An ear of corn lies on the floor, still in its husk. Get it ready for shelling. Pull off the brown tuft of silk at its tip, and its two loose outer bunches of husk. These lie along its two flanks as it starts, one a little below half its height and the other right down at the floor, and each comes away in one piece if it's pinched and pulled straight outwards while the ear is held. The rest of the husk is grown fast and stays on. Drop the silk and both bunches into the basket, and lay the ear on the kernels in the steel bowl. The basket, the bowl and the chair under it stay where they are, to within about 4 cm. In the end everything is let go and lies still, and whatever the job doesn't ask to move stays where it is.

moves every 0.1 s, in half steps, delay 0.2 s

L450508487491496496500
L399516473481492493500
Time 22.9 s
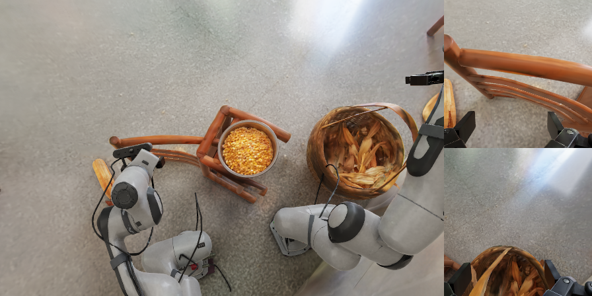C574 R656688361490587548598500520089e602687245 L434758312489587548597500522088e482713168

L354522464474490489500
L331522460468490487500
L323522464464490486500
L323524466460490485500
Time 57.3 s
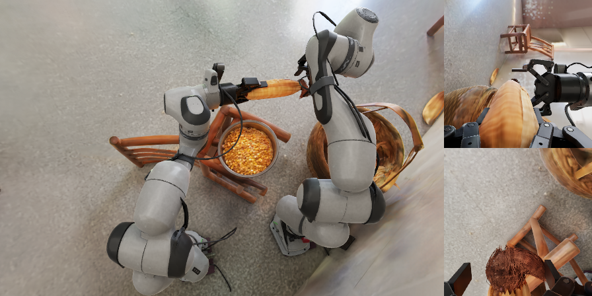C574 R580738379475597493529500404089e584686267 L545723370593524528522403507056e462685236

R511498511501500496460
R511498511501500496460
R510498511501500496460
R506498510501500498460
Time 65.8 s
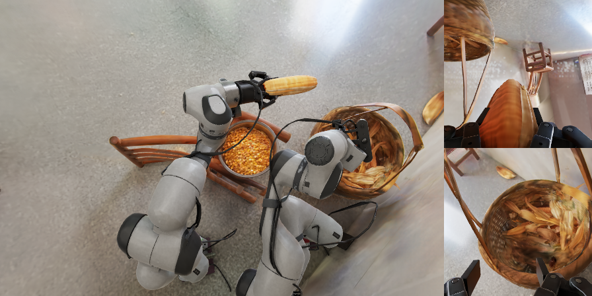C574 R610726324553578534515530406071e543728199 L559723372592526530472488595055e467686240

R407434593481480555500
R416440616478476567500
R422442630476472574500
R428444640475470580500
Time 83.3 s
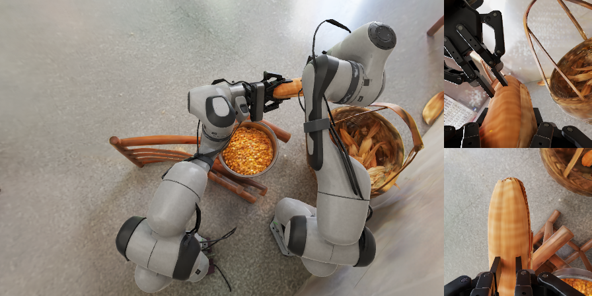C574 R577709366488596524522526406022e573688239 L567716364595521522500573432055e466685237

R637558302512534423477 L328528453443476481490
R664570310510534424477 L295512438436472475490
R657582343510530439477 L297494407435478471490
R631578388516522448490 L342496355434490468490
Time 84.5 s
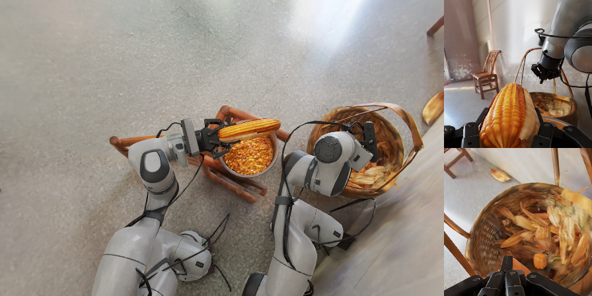C574 R627740325557576531513528405000e547726197 L520722325597505524524506403056e443697192

R500500500500500500500 L500500500500500500490
R482474506 L500488508
R493480502 L503504503
R494482500 L504508501
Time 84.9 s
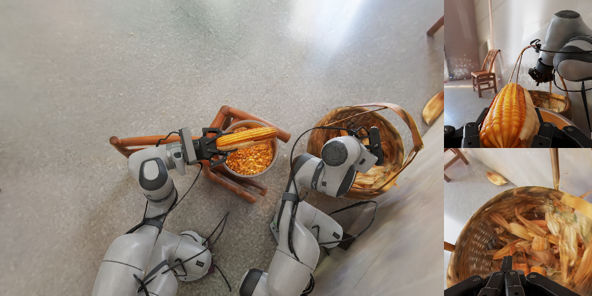C574 R635749325559575530513527405000e546726199 L518726321597504524524503403056e442699187

R494482500 L504508501
R455446498503500503540 L503530495493502502490
R417410495505498503540 L504554486489504501490
R380378491505498505540 L504568485489504503490
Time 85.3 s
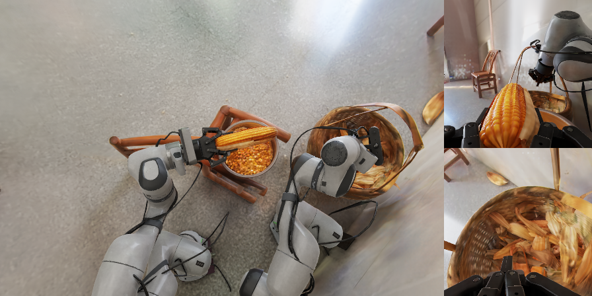C574 R635748325559575530513527405001e546726198 L518726321597503524524504403056e442699187

R362362489505498505540 L500574484489504503490
R357362487504498507540 L496568491493502502490
R358366489506500508540 L493562494
R376376515502498515540 L492558498
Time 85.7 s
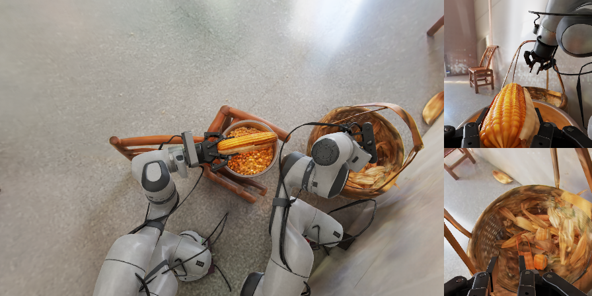C574 R621734324557575532516528405033e547728196 L520734318597505523523499403056e442699187

R392386540500498523540 L494554500
R422400591493492535533 L495548503
R448410633488490546525 L499542504
R476436616488494538516 L501532504
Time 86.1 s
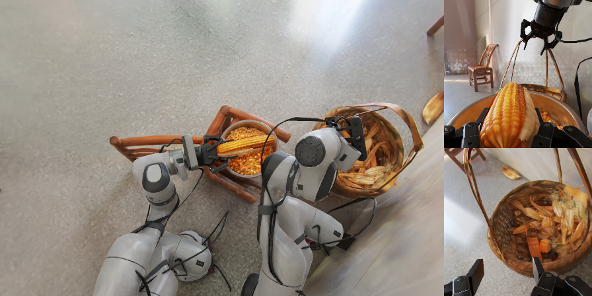C574 R603717324553577536518531407068e548725198 L519739318597505523523499403056e443699188

R497456584488500528507 L501526502
R500472546493504517500 L501526502
R492478516497504510500 L501526502
R485478500500504506500 L501526502
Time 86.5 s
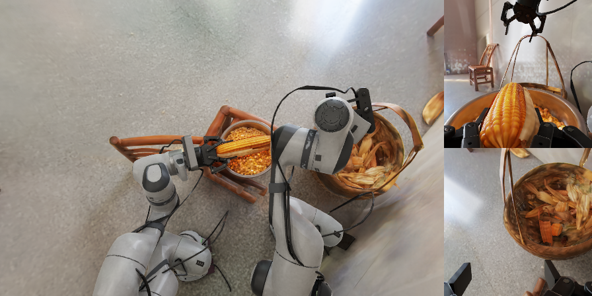C574 R600710339539585535519529406089e553708210 L519740318597504524524499403056e443698188

R485478494503506505500 L503526503
R491482496503506503500 L504524501497502505490
R498490499 L504522501497502505490
L506520502497502505490
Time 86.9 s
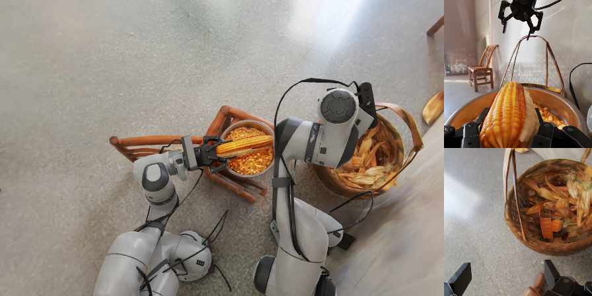C574 R598708340536587534518529406089e555705212 L518741318597504523523499403056e444698189

R501504502 L506518502498502506490
R501504502 L506518502
R499504502 L504516501
L504516501
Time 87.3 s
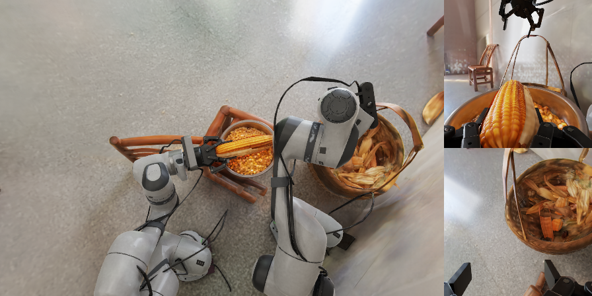C574 R598707339537587534516530406089e554705213 L518741318597504523523498403056e444697190

L504516501
L504516501
L506516502498502506525
L506516502498502506525
L506516502498502506525
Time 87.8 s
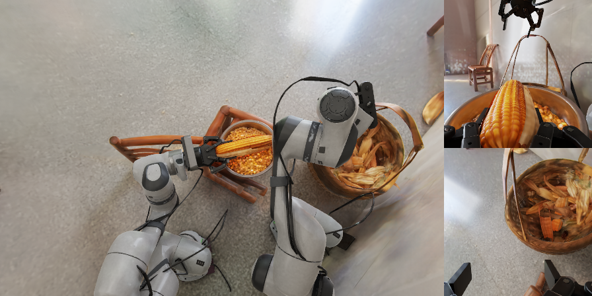C574 R598707340537587533515530406089e554705213 L518741318597504523523499403056e444697190

L504512499499502504518
L504504499499502504509
hold
L501494498
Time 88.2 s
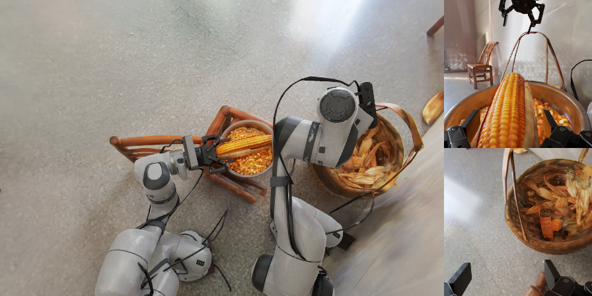C574 R598707340537587533515530406089e554705213 L519744318597505523523498403080e444697191

L500494500
L500494500
L500494500
L498496499
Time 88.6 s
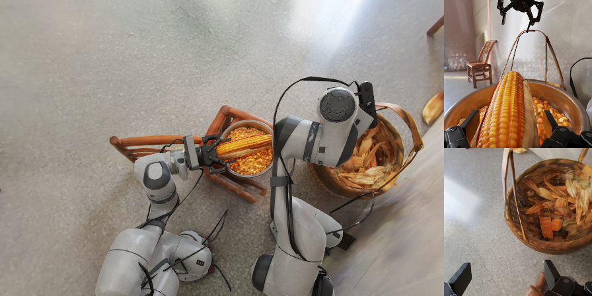C574 R598707340537587533515530406089e554705213 L519744318597506522522499403080e445696191

hold
hold
hold
hold
L477486494
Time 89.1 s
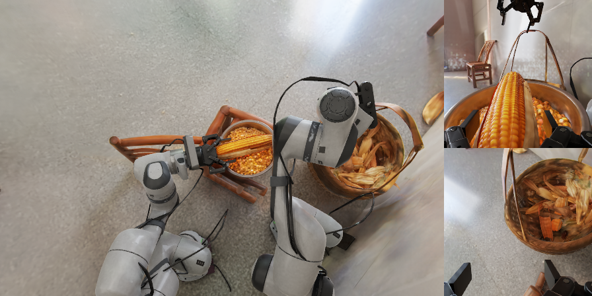C574 R598707340537587533515530406089e554705213 L519744318597507522522499403080e444696191

L456476488
L434462485
L420452483
L416438480501498496509
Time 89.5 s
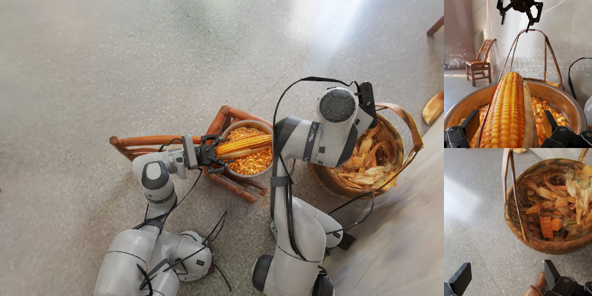C574 R598707340537587533516530406089e554705213 L517742318597508521521498402080e444697190

L419428479501498496509
L421416479501498496507
L425406480
L425402480
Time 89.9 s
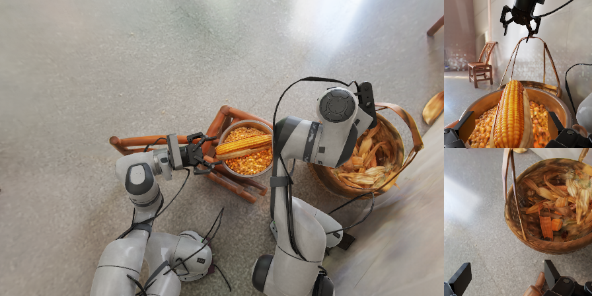C574 R598707340537587533516530406089e554705213 L505733316597507522522498403089e445701184

L427400481
L446430486
L467462491
L485490496
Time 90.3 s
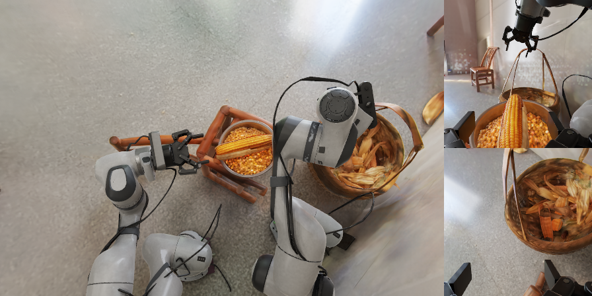C574 R598707340537587533516530406089e554705213 L495719313597506523523498403089e446704179

L493502496
L493504496
L492504498
L494504500
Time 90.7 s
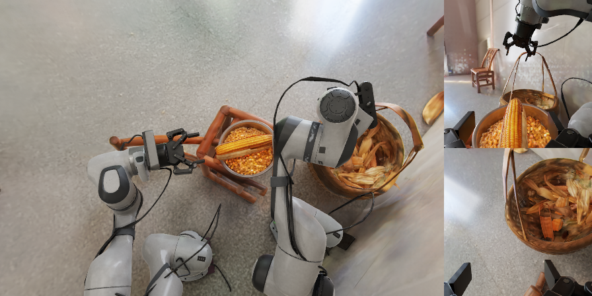C574 R598707340537587534516530406089e554705213 L493715312597506523523498403089e446704178

L495504503
L499504502
hold
hold
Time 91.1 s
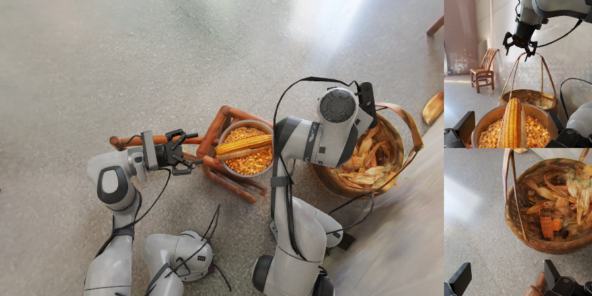C574 R598707340537587534516530406089e554705213 L492715312597506523523497403089e447704179

hold
hold
hold
hold
hold
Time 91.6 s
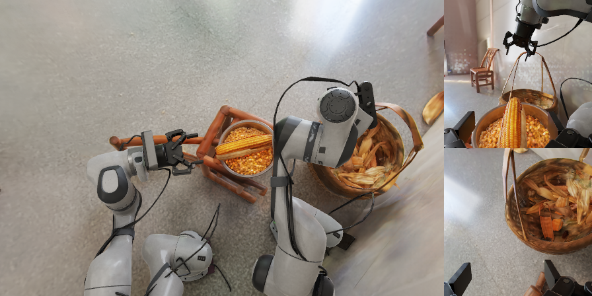C574 R598707340537587534516530406089e554705213 L492716312597506522523497403089e447704179

hold
hold
hold
hold
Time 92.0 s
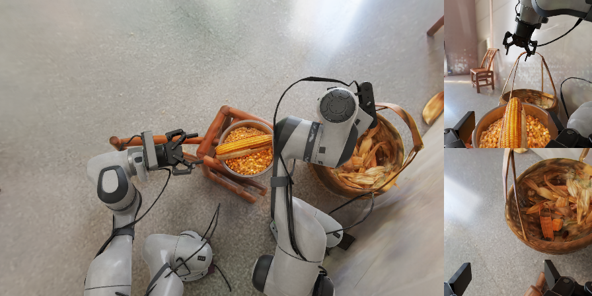C574 R598707340537587534516530406089e554705213 L492716312597506522523498403089e447704179

hold
hold
hold
hold
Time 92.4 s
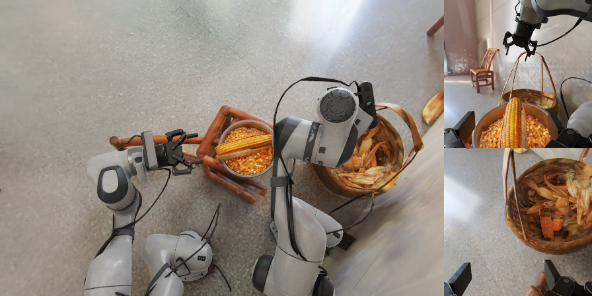C574 R598707340537587534516530406089e554705213 L492716312597506522523498403089e447704179

done
